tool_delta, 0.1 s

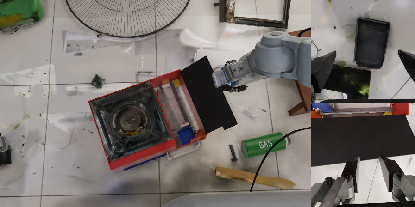R 205 974 365, -23 97 13, -32 -19 93, 30. L -537 1088 169, -16 98 13, 32 17 -93, 86. Camera 1183, 0 96 30, 100 0 0

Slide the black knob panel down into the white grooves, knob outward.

R500500500500500500501 L490501507499497504500
